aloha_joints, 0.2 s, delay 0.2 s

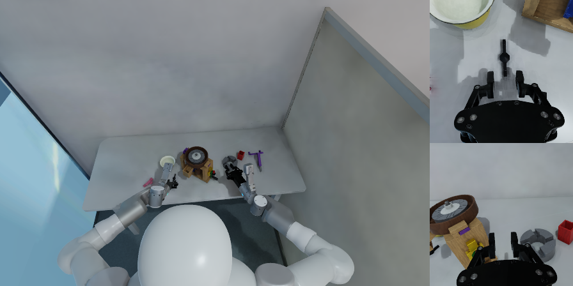R joints 42 57 -69 -99 74 -12 -13, 574 -156 153, 89 44 -11, 42 -89 -19, 22. L joints -50 42 68 -95 -89 32 45, 561 160 31, 69 -10 -72, -17 -98 -3, 29. Camera -57 -51 1142, 63 -3 -78, -3 -100 1
[-0.867, 0.724, 1.187, -1.658, -1.559, 0.566, 0.794, 0.41, 0.735, 0.987, -1.196, -1.736, 1.285, -0.206, -0.231, 0.32]

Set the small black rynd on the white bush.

[-0.953, 0.657, 1.157, -1.561, -1.680, 0.708, 0.828, 0.44, 0.735, 0.987, -1.196, -1.736, 1.285, -0.206, -0.231, 0.31]
